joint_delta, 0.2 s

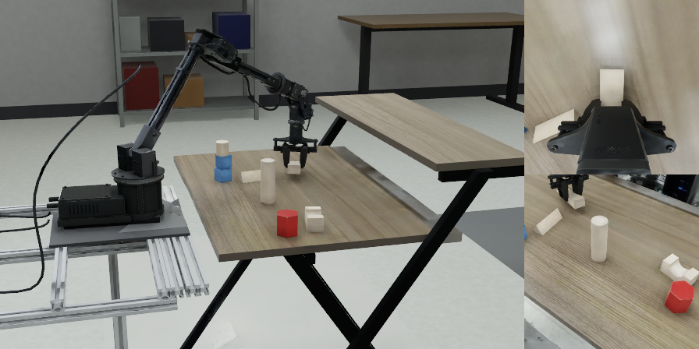R joints 29 37 -12 2 66 -46, 359 206 31, -2 0 -100, 96 -27 -1, 28. Camera -15 -1299 494, 18 93 -30, 98 -19 0

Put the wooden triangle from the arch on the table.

R507503508492473523472
